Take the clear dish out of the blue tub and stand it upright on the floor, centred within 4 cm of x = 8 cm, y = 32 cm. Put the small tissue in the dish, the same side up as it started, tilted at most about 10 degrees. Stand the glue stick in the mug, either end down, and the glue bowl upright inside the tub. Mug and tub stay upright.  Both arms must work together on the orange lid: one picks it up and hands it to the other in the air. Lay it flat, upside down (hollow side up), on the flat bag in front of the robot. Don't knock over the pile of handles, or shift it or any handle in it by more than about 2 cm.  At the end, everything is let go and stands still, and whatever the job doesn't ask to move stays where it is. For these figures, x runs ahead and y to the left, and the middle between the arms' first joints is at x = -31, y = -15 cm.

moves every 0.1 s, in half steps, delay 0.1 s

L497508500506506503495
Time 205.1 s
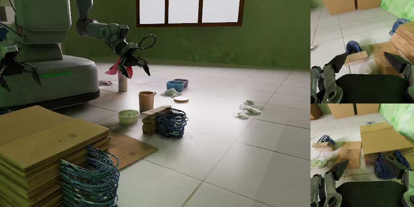C517 R393549445564562455440503420101e273469530 L485546489544559432417498444101e401494616

L496516501508514506495
L496522501512522510488e583494524
L496532504518526513490e602492525
L496532501518528511485
L493534501518528511490
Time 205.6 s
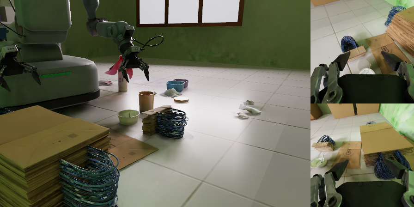C517 R393549445564562455440503420101e273469530 L482553490525570434408496461086e421491620

L493536504519528512486
L496534501519528512490e683432518
L498538507521530511485e678422501
L497538508521530511490
L496538507521528511486
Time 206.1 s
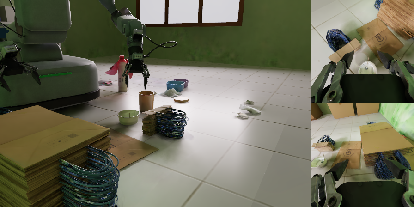C517 R393549445564562455440503420101e273469530 L478561491499582443402488485065e456479619

L496538507519528512490e611442449
L498538507521528513485
L503538509521528511490
L503534506519528509486
L503536509521526511490
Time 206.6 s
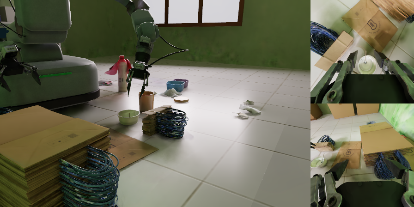C517 R393549445564562455440503420101e273469530 L475569492477589460403478506047e477469607

L506522503511514506494
L508520503510512505491
L497522508512516508492
L501518501510512505495
L506516503508510503493e521484458
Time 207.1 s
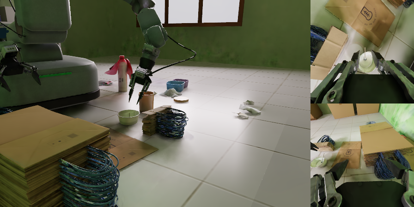C517 R393549445564562455440503420101e273469530 L474575494465590475407469519033e485466593

L501516504508512506494e523482454
L503514503508512506495
L506512503507506502500
L503512503507506502500
L498512504507510504500
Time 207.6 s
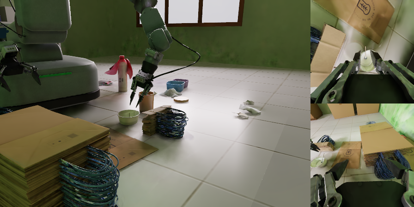C517 R393549445564562455440503420101e273469530 L473578495459590484410464525027e488464584

L501508501503506503500e511490471
L507504502e509488486
L507504504
L504502502
hold
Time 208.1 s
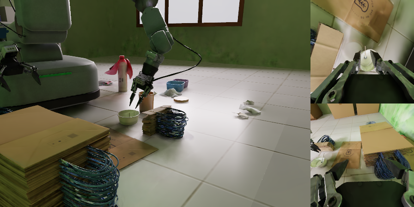C517 R393549445564562455440503420101e273469530 L473579495458590487412462527027e489463580

hold
L497506500501492499500
L492512500500484500500
L479528498500486503500
L475544496501490501500
L476540492e495512480
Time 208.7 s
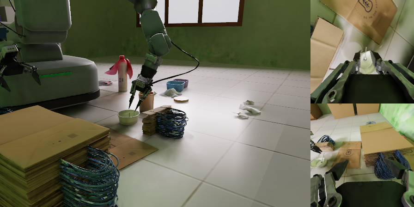C517 R393549445564562455440503420101e273469530 L471584493459590483409463519027e488466581

L482530495e502502479
L499516501501502499472
L500506500500500500472
L500500500500500500484
hold
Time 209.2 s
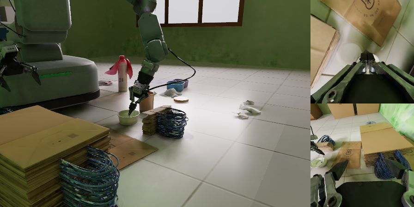C517 R393549445564562455440503420101e273469530 L469588493459590483409462518002e487467579

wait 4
L500484500
L500468500
L503448494
L500436494
L500446494e521460511
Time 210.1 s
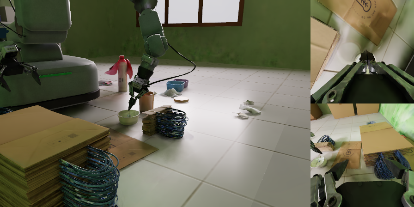C517 R393549445564562455440503420101e273469530 L469581494459590484409462518002e489464581

L500460494e521460502
L501482501
L500496503
hold
hold
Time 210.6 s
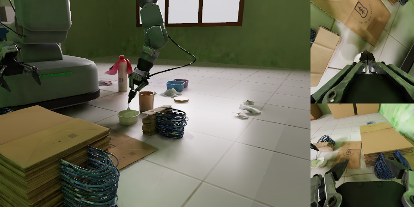C517 R393549445564562455440503420101e273469530 L469574493459590483409462518002e491456587

hold
L508484523496496496498
L513466543489492491498
L516444567483488488498
L510430578479486487498e486420631
L509436577481488488498e480416617
L503450571485492490498
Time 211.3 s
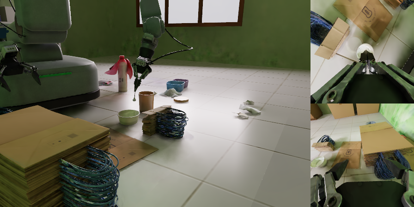C517 R393549445564562455440503420101e273469530 L476561509473590466404476511002e488444609

L502460561486492491498
L506468560488492490498
L508474561488492490498
L509480565489492491498
L509488565490492493498
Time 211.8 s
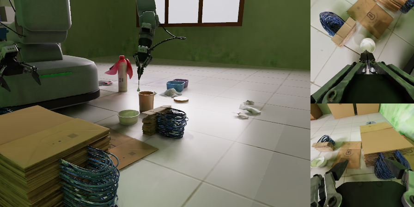C517 R393549445564562455440503420101e273469530 L480553525486587453401487506002e481427627

L509492560490492493498
L508498555490492493498
L508500553492494494498
L505504547495494494498
L510504543495494494498
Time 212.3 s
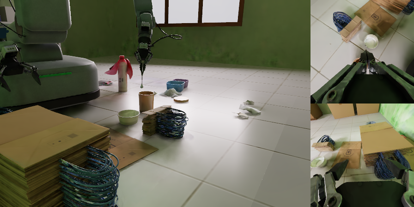C517 R393549445564562455440503420101e273469530 L484552537495583444400494500002e476417634

L503504527
L506506527499498499498
L508502523496498496498
L506506524
L504506519499498499498
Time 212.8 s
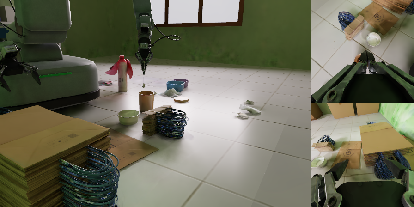C517 R393549445564562455440503420101e273469530 L484552543498581442400496498002e474414635

L505504517497496497498
L505506523
L502504514
L504506510497500497498
L504508513
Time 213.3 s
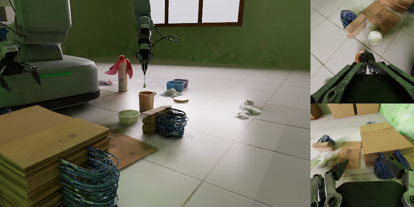C517 R393549445564562455440503420101e273469530 L486552545502580439400499496002e474413635

L501512518499498499498
L501506507
L497504506
hold
hold
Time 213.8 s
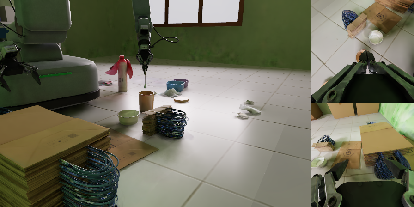C517 R393549445564562455440503420101e273469530 L486554548503579439400499495002e475414635

L505514485
L507526469
L508540471
L509548483
L504552499
L501552504
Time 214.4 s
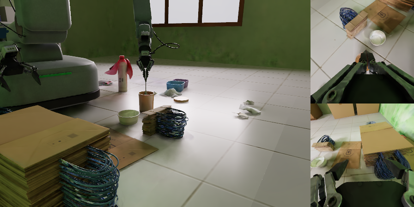C517 R393549445564562455440503420101e273469530 L487564542502579439400499495002e478423631

L503548506
L503542506
L503538506
L501536504
L501532501
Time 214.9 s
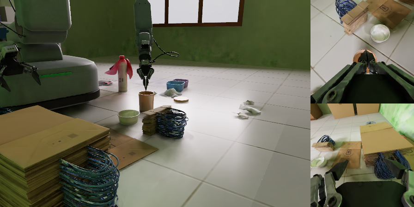C517 R393549445564562455440503420101e273469530 L487573543502579439400499495002e481430627

L501528501
L501516501
L501514504
L501516501
L499516501
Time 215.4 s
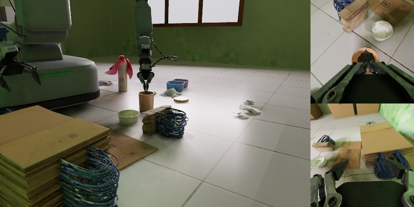C517 R393549445564562455440503420101e273469530 L487579543502579439400499495002e482435625

L501514501
L501516501
L500514500
L499508501
hold
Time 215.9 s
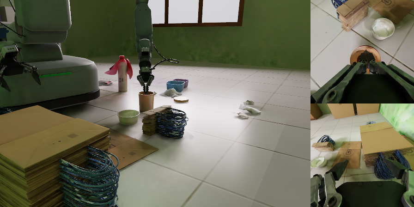C517 R393549445564562455440503420101e273469530 L487581543502579439400499495002e482437624

hold
hold
L500500500500500500514
L500500500500500500514
L500500500500500500511
hold
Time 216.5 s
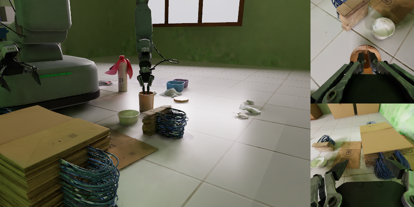C517 R393549445564562455440503420101e273469530 L487581543503579439400499495013e482437624

hold
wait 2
L500474506
L501446513
L512440533504498499500
L517448542506496497500
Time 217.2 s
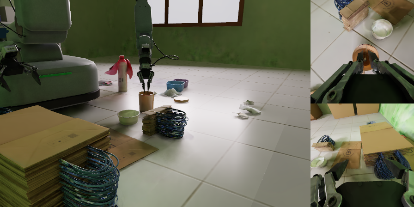C517 R393549445564562455440503420101e273469530 L488574547503580441400500494015e481431627

L524474552507494496500
L526494555510494496500
L528504562512494495500
L533506568512494495500
L532508569510494496500
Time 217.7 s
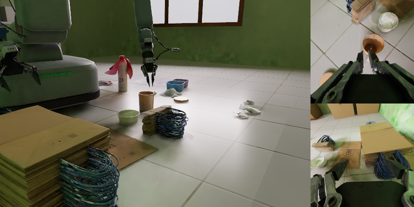C517 R393549445564562455440503420101e273469530 L495572562510585448401505489015e478422631

L532506566512494495500
L530506568513494496500
L532506566512492495500
L532506569512492495500
L529506569512494495500
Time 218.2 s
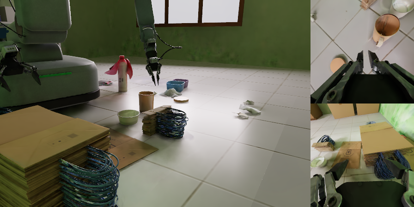C517 R393549445564562455440503420101e273469530 L502574576516588456402509484015e477420632

L533504568512494495500
L533506568513492496500
L533506568512492495500
L532504566512494495500
L530504570512494495500
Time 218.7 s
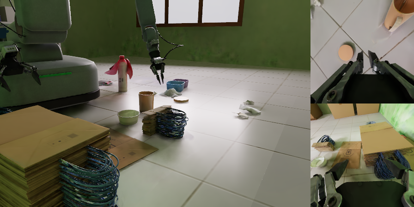C517 R393549445564562455440503420101e273469530 L511576594522592467404516479015e477418633

L534504569512494495500
L533506570513494496500
L533506568512492495500
L529506566510492496500
L529506566510494496500
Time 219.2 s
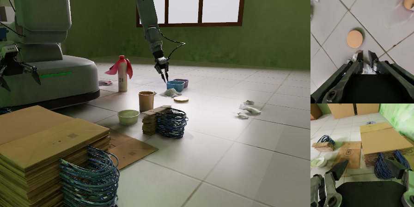C517 R393549445564562455440503420101e273469530 L519577611528593478406522474015e477418633

L532506566512494495500
L530506565513494496500
L530506565513494496500
L532504566510494496500
L530506568510494496500
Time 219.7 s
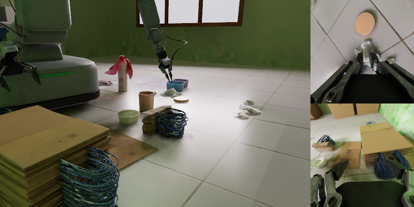C517 R393549445564562455440503420101e273469530 L527579627533594489408529472015e477421632

L532506569512494495500
L529506566512494495500
L530504568512494495500
L533504568513494496500
L533504568513494496500
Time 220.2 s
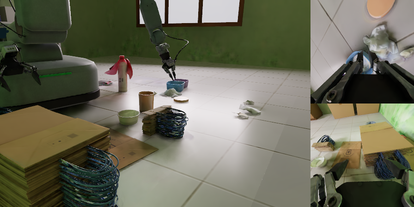C517 R393549445564562455440503420101e273469530 L535581644537593500412535470015e478425631

L529504560510494496500
L525504559510494496500
L524504555510494496500e493524504
L521504549509496497500e491522505
L520502542506496497500
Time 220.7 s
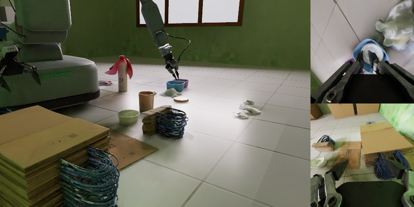C517 R393549445564562455440503420101e273469530 L541583658540591510414541468015e479431630

L520500539507496496500
L513500520
L511500517
L512500522503498497500
L509500519
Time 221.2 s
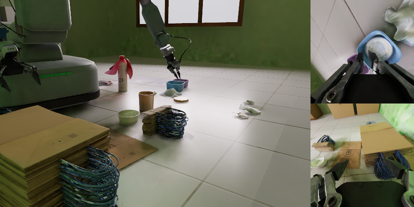C517 R393549445564562455440503420101e273469530 L545583665542590514416544468015e478434630

L505502514503498500500
L505502514
L507500516503498500500
L505500512
L504502510
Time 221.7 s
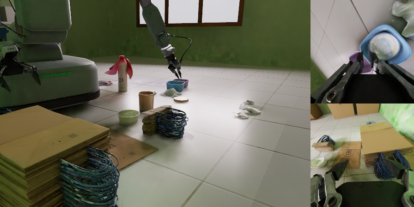C517 R393549445564562455440503420101e273469530 L547583668542589516417545468015e478436629

L505502512501498499500
L505500514
L503500509
hold
hold
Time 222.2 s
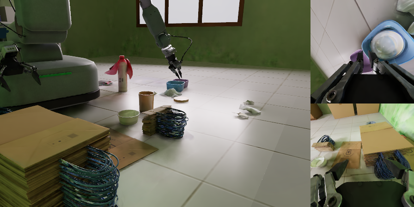C517 R393549445564562455440503420101e273469530 L548583670542589517417546467015e478439629

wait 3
L502516493501498501500
L503534489501496501500
L505548485
L507548493
L507538502
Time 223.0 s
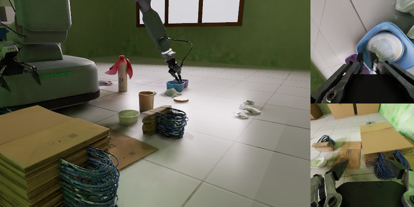C517 R393549445564562455440503420101e273469530 L547593668541590518417544466015e477447626

L508530506
L508522506
L507518504
L507508504500498497484
L506500503500498497484
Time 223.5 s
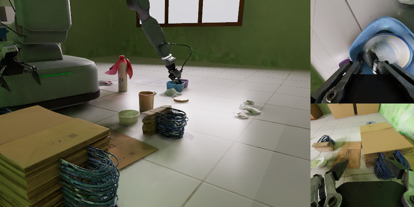C517 R393549445564562455440503420101e273469530 L548599668541589518418545466014e474457623

L501500499500500500487
L500500497500500500487
L500500497500500500487
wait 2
L500488497
L500476497
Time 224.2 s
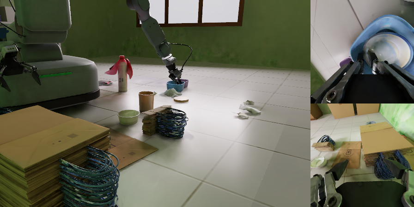C517 R393549445564562455440503420101e273469530 L548598669542589519418546466012e475455624

L500470497
L500472497500500500490
L497472497500500500491
L499470499500500500493
L499464501500500500494
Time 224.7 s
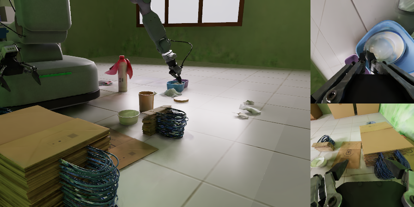C517 R393549445564562455440503420101e273469530 L548591668542589519418546466006e477446627

L499460501500500500495
L499434501
L500410500
L501416501
L497440494
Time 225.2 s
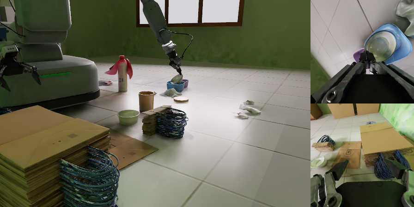C517 R393549445564562455440503420101e273469530 L548575669542589519418546466003e478430631

L495476491
L500492497
hold
L503498500
L504496502
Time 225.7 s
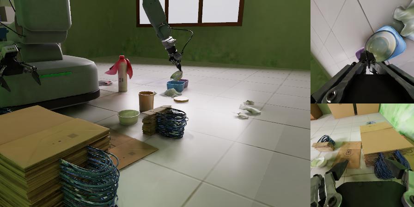C517 R393549445564562455440503420101e273469530 L548570668542589519418546466003e477421632

L504496502
L503498503
L503498503
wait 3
L499488482501508504497
L496476463503514509497
L494478440503518509497
L490492425501520510497
L487504416500520511497
L490502422500520511497
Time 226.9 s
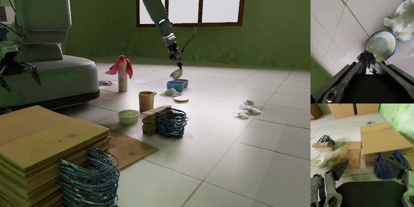C517 R393549445564562455440503420101e273469530 L546566655537591516410540482003e477416633

L490504422500520511497
L491506423502520511497
L490508422502520511497
L491508420501518510497
L489508420501518510497
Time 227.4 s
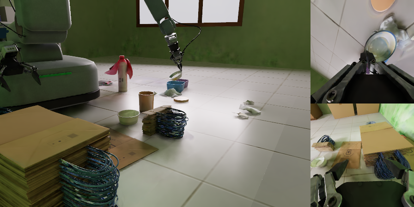C517 R393549445564562455440503420101e273469530 L544566638531594513405531501003e476416633

L489508420501520510497
L489510420500520511497
L489510420501520513497
L491508423502520511497
L493508422501520510497
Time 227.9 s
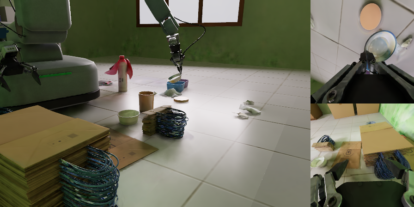C517 R393549445564562455440503420101e273469530 L542568622524597511404522518003e477419633

L490512422501520510497
L490512422501518510497
L490514422501518510497
L493512425502520511497
L491514426502520511497
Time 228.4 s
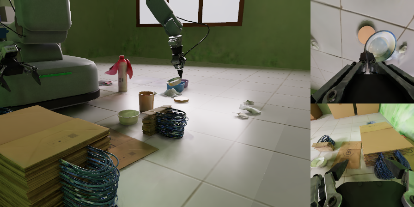C517 R393549445564562455440503420101e273469530 L539571603515598510408511538003e480427629

L495514428501520510497
L493516428501520510497
L494516429503518509497
L494518429504518510497e510552469
L493518428502520511497e510554466
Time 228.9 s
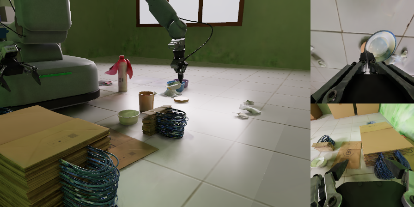C517 R393549445564562455440503420101e273469530 L537574587510599511415502553003e483437623

L491518429502518511497
L492518433504518510497
L494516429501520510497
L491518435502520511497
L494518438504518510497
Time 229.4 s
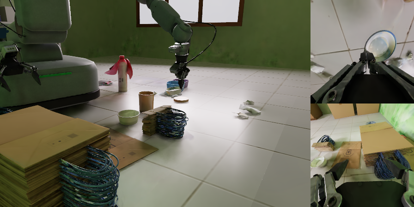C517 R393549445564562455440503420101e273469530 L535579568501599513428492569003e486449610

L494518435504518510497
L494518435504520510497
L494518435504520510497
L494516440504518510497
L496514446505516509497
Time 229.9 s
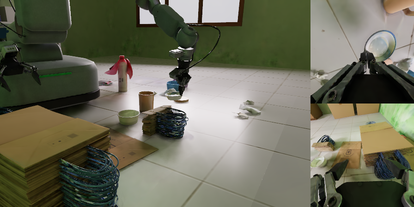C517 R393549445564562455440503420101e273469530 L533583550494599516443484581003e489458594

L499516455504514507497
L496520457504512507497
L498526474504508504497
L498530480503506503497
L499520496
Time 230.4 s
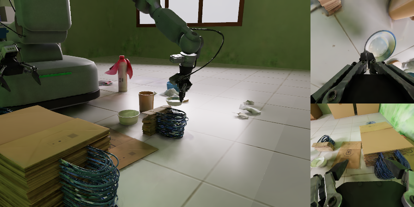C517 R393549445564562455440503420101e273469530 L532588541491598519453479586003e489463580

L500518497
L501522499501502501497
L499520499
L500516503
L501514504
